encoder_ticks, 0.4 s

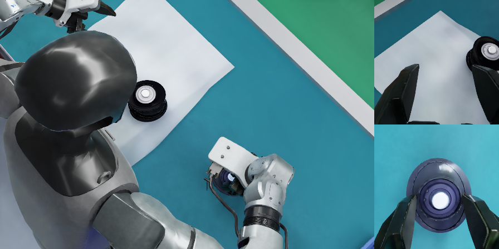R joints -48 -55 52 0 1 10 66, 228 -119 63, -12 39 -91, 96 28 0, 43. L joints 29 66 31 -18 -45 19 -47, 216 248 159, 59 -53 -61, -67 -74 0, 54. Camera -51 -319 1230, 22 27 -94, 78 -63 0
1501,1421,2640,2049,2063,2162,2798,43,2374,2801,2403,1844,1538,2267,1511,54

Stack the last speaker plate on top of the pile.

1444,1486,2667,1925,2048,2365,2810,29,2374,2801,2403,1844,1538,2267,1511,55
